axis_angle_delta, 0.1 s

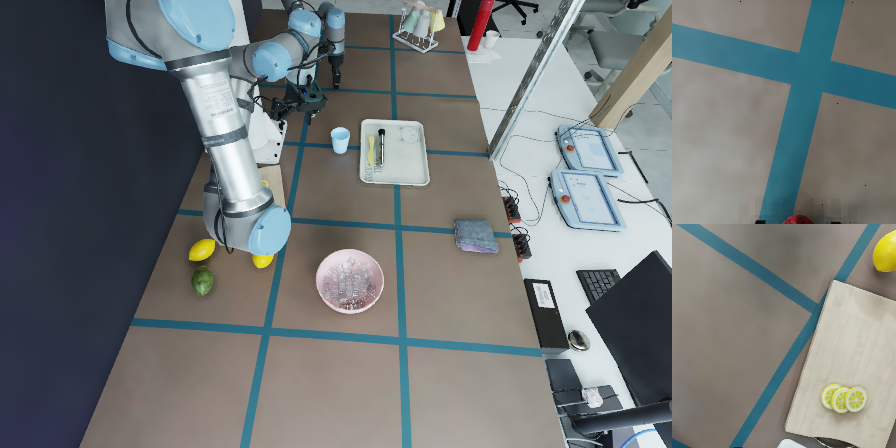R 236 -261 313, -17 1 -98, -85 -50 15, 87. L 321 414 21, 0 1 -100, -19 98 1, 47. Camera 412 -1101 1013, -3 57 -82, 100 7 1

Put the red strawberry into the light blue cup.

right position: 0.0 0.0 0.0; rotation: -0.21 -0.79 0.57 0.1; gripper: 8.8
left position: 0.0 0.0 0.0; rotation: 0.19 -0.30 0.93 0.1; gripper: 4.5
